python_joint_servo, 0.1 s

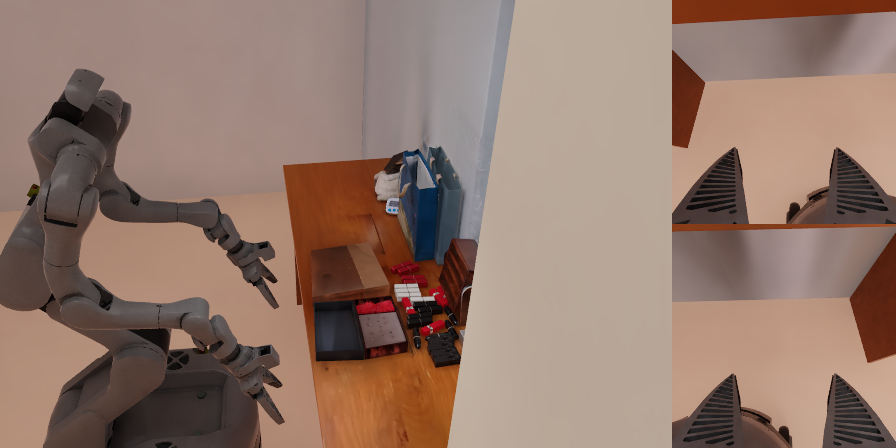R joints -68 -1 0 -101 0 -55 1, 425 -227 -144, 48 1 -88, 1 -100 0, 119. L joints 68 1 -1 -102 0 55 0, 423 252 -142, 47 3 -88, 1 -100 -3, 119. Base. Camera 462 -1487 1328, 8 82 -56, 100 -10 0
right.servo_j([-1.183, -0.012, -0.006, -1.764, 0.002, -0.956, 0.011])
right.gripper.move(0.119)
left.servo_j([1.186, 0.015, -0.018, -1.776, 0.009, 0.968, 0.004])
left.gripper.move(0.119)
base.move(0.000, 0.000, 0.000)

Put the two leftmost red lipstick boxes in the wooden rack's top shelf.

right.servo_j([-1.183, -0.012, -0.006, -1.769, 0.002, -0.959, 0.011])
left.servo_j([1.190, 0.015, -0.018, -1.788, 0.009, 0.969, 0.004])
left.gripper.move(0.079)
